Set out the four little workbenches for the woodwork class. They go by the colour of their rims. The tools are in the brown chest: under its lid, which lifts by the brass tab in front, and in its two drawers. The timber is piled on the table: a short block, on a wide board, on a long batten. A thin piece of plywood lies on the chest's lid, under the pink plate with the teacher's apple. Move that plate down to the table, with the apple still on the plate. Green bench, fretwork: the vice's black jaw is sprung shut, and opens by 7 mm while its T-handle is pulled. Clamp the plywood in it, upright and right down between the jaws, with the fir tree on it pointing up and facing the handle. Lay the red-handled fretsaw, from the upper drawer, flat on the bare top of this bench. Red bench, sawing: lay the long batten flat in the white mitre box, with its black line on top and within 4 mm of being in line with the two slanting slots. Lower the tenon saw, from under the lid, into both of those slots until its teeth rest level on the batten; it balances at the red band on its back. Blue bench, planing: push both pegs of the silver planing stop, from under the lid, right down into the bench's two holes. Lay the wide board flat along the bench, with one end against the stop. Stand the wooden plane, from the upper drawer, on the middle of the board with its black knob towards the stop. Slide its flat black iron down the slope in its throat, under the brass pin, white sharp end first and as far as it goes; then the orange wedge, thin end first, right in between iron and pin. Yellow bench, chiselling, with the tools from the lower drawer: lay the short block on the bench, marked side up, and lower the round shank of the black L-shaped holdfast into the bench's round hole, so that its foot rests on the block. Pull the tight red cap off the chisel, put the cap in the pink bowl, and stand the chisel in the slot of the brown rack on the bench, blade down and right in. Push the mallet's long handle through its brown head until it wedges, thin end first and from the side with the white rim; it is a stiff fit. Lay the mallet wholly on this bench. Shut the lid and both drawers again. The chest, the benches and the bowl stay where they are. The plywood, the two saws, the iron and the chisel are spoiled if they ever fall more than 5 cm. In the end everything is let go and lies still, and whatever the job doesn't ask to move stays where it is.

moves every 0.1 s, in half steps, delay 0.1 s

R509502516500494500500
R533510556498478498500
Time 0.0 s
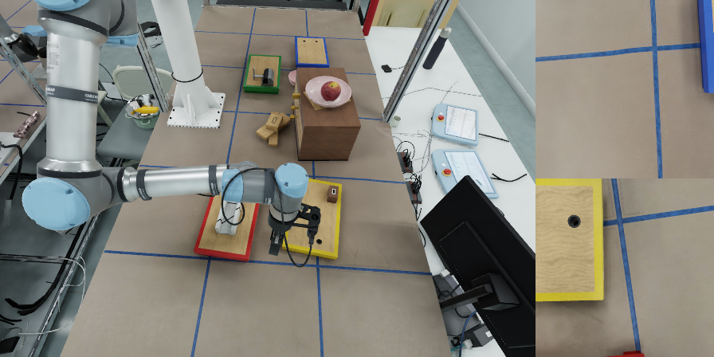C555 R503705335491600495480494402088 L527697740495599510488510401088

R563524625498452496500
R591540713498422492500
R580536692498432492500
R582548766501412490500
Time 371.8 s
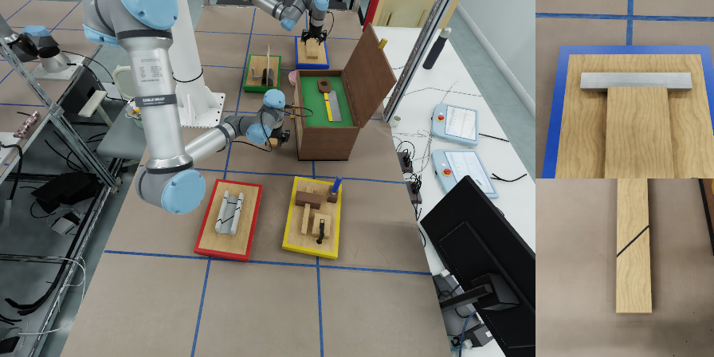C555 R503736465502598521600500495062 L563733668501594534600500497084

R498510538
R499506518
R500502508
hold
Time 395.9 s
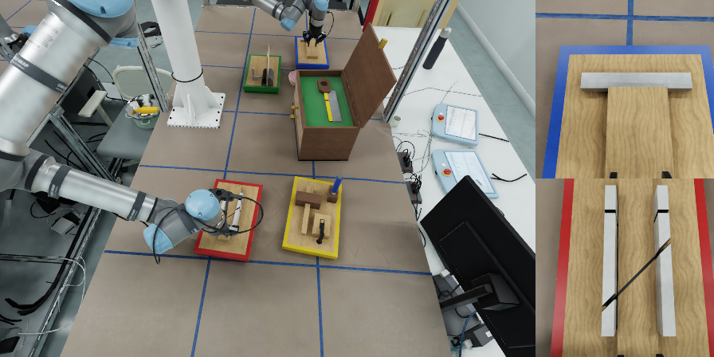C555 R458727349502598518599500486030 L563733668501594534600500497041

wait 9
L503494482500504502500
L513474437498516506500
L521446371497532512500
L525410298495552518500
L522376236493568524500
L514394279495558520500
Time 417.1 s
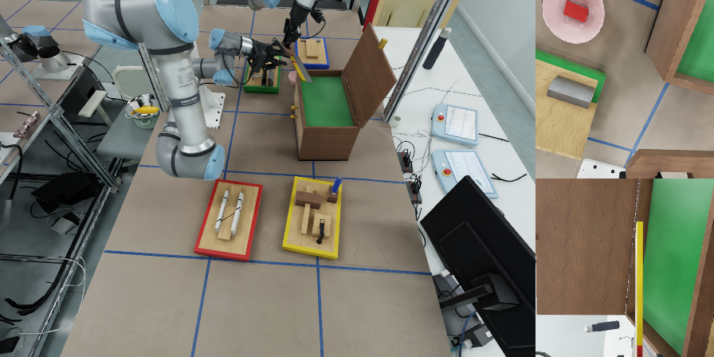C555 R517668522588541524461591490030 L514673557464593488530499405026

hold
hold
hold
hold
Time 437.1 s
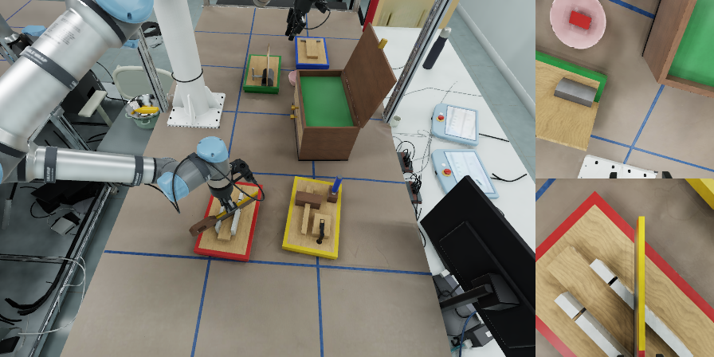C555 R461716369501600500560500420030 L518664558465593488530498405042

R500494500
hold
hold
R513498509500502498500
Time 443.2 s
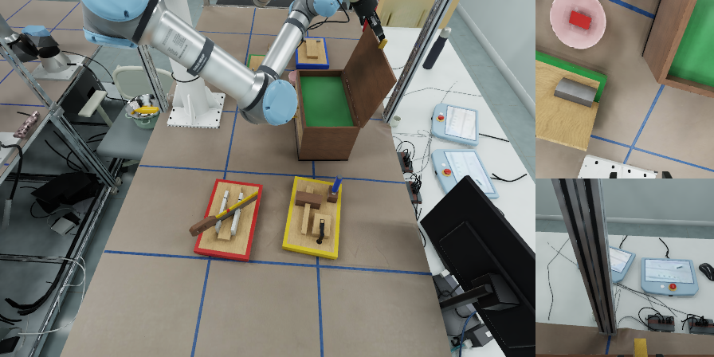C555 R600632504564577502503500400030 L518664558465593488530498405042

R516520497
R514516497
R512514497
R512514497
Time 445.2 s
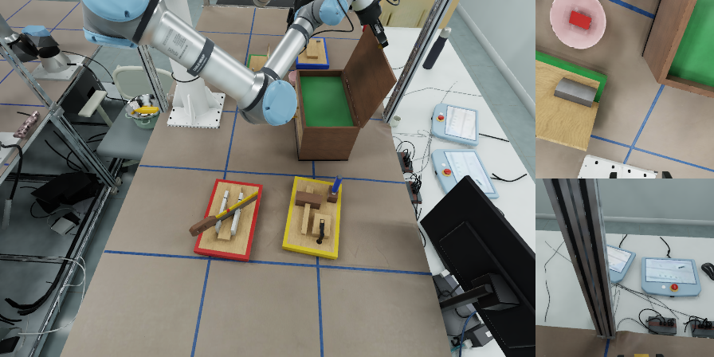C555 R605638504564577502503500400030 L518664558465593488530498405042

R506506498
R506504498
R504504498
hold
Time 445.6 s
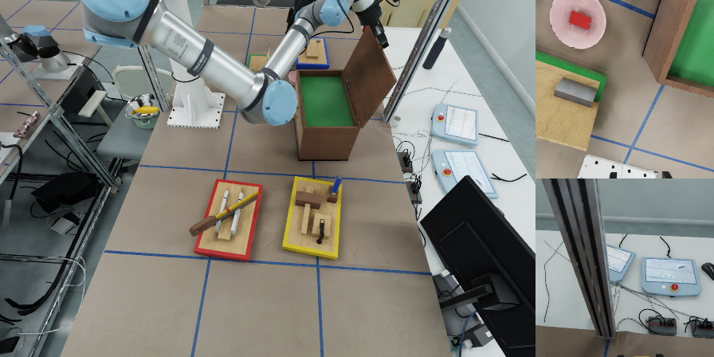C555 R606639504564577502503500400030 L518664558465593488530498405042

hold
R502500500500500500471
R500500500500500500471
R500500500500500500471
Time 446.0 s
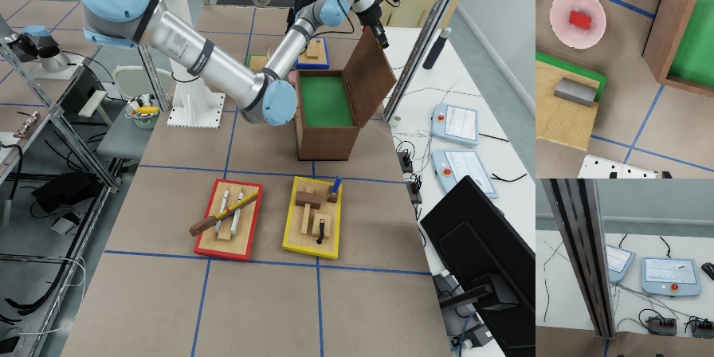C555 R606639504564577502503500400030 L518664558465593488530498405042

hold
R500498500500500500485
R500498500500500500487
R500500500500500500487
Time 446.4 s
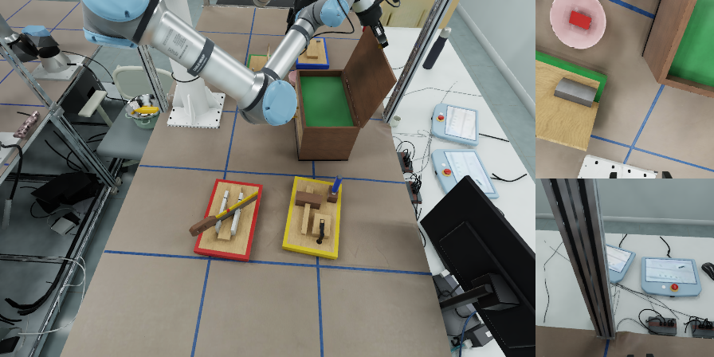C555 R606640504564577502503500400013 L518664558465593488530498405042

R500500500500500500487
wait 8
R488498499
R478496499
R466494500
R458492498
R460494498
R458494498
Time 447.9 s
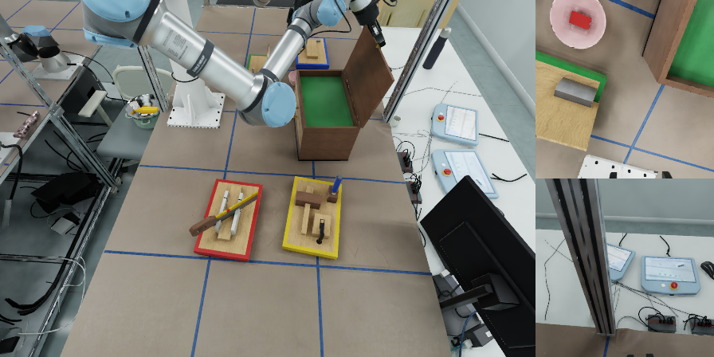C555 R603639504564577502503500400013 L518664558465593488530498405042

R456494498
R460496498
R458496498
R456498498
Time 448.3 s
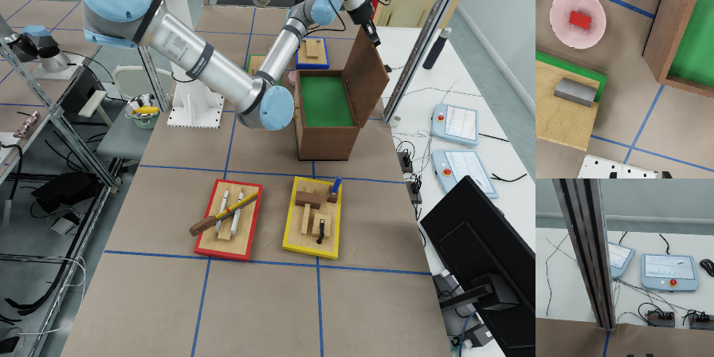C555 R598638504564577502503500400013 L518664558465593488530498405042

R460498498
R458500498
R456500498
R460500498
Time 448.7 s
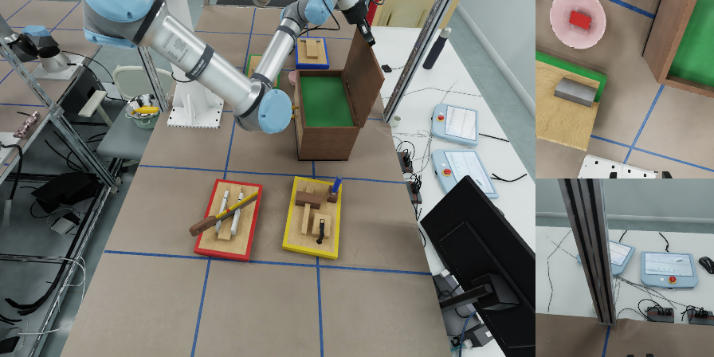C555 R593638503564577502503500400013 L518664558465593488530498405042

R458502498
R456502498
R460504498
R458504498
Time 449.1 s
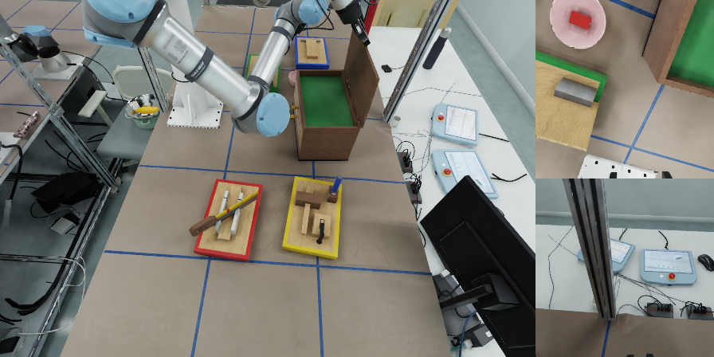C555 R588638503564577502503500400013 L518664558465593488530498405042

R456506498
R460506498
R458506498
R456508498
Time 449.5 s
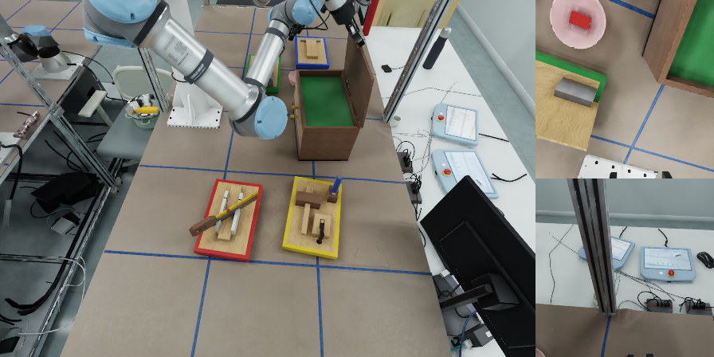C555 R583639503564577502503500400013 L518664558465593488530498405042

R460508498
R460510498
R458510498
R462510500
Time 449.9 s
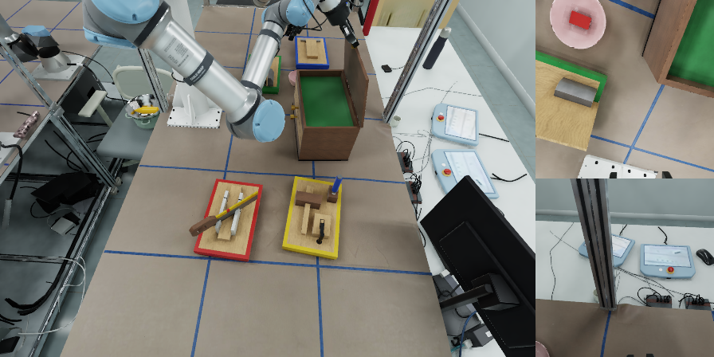C555 R578639503564577502503500400013 L518664558465593488530498405042

R460512498
R458512498
R460512500
R460514498
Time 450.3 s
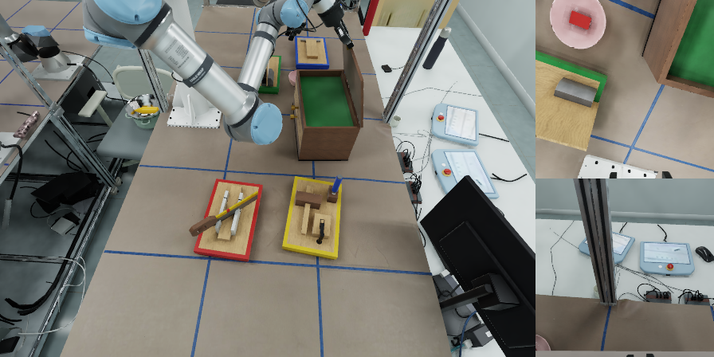C555 R573641503564577502503500400013 L518664558465593488530498405042

R458516498
R462514500
R460516498
R460518498
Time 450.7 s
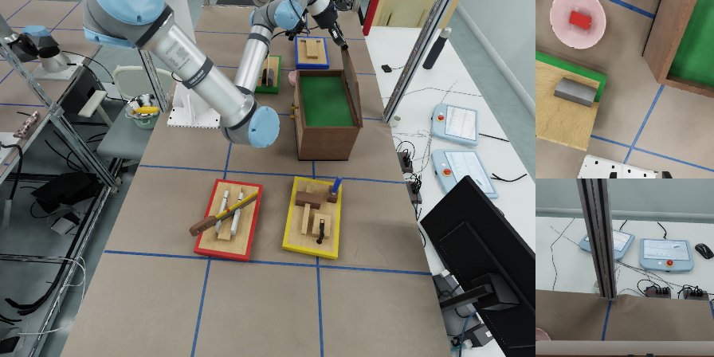C555 R569642503564577502503500400013 L518664558465593488530498405042

R462518500
R462520500
R460520500
R464520500
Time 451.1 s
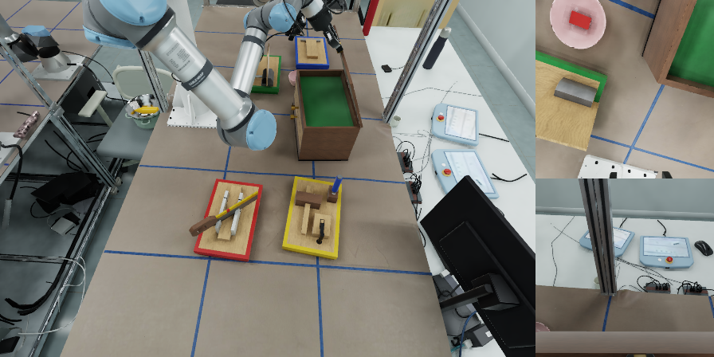C555 R564644503564576502503500400013 L518664558465593488530498405042

R462522500
R460524500
R464522500
R462524500
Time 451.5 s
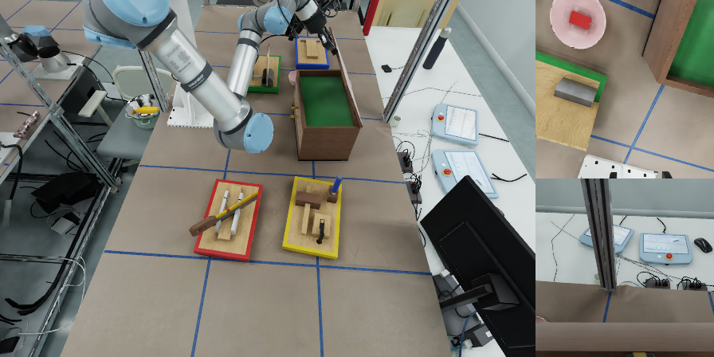C555 R560647503564576502503500400013 L518664558465593488530498405042

R462526500
R466524500
R464526500
R464528500
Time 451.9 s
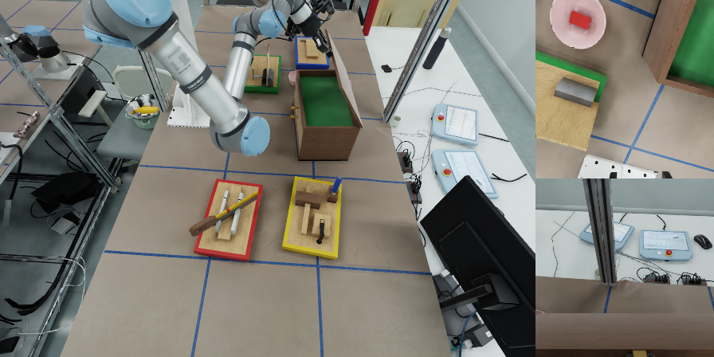C555 R555649503564576502503500400013 L518664558465593488530498405042

R466526500
R466528500
R466530500
R468528500
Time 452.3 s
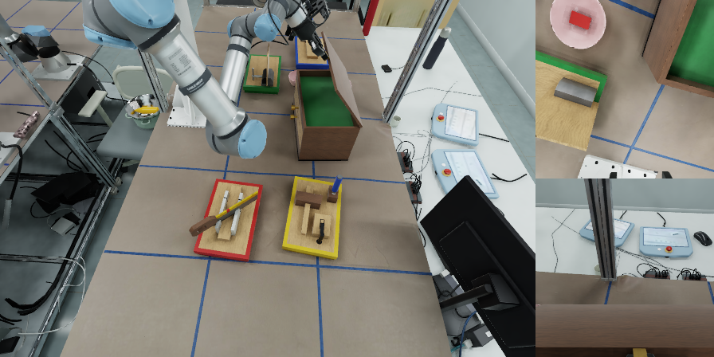C555 R552652503564576502503500400013 L518664558465593488530498405042

R468530500
R468530500
R470528500
R470530500
